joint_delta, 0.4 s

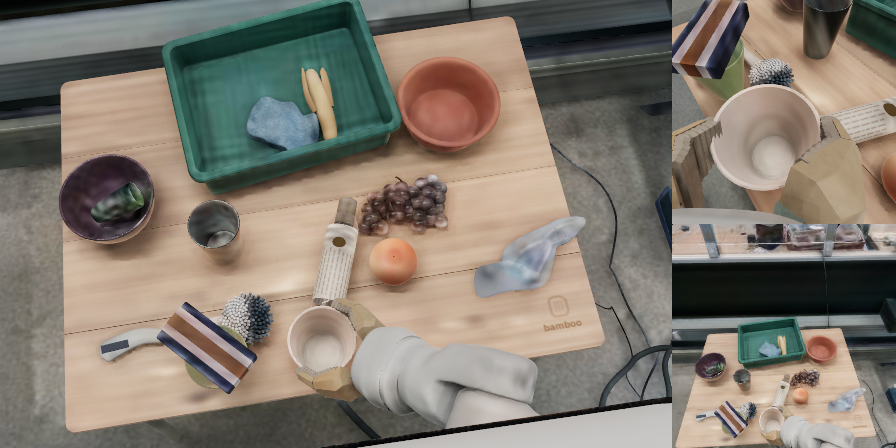R joints -59 51 85 127 -74 17 -162, 377 -2 96, 44 63 -64, 82 -57 0, 111. Camera 154 18 1082, 36 -5 -93, -14 -99 0

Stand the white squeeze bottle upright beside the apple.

R513440479513560456481503
